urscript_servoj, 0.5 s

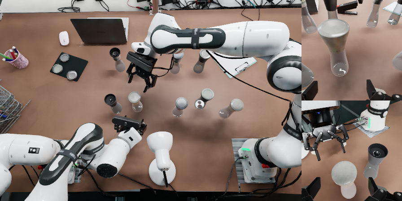R joints 16 43 45 -87 20 115 -100, 297 104 226, -62 40 -67, 57 82 -4, 89. L joints -4 -48 -96 -164 -12 172 -80, 163 122 134, 69 -19 -70, -23 -97 3, 89. Camera -44 18 1044, 32 2 -95, -1 -100 -2
servoj([0.2773, 0.7502, 0.7879, -1.5271, 0.3416, 2.0151, -1.7525]) # right
rq_move(0) # right
servoj([-0.0642, -0.8372, -1.6764, -2.8595, -0.2072, 3.0011, -1.3883]) # left
rq_move(0) # left

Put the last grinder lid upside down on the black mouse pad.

servoj([0.2611, 0.7213, 0.7968, -1.5854, 0.3298, 2.0611, -1.7951]) # right
servoj([0.0263, -0.9551, -1.7990, -2.8708, -0.2105, 3.0663, -1.4572]) # left
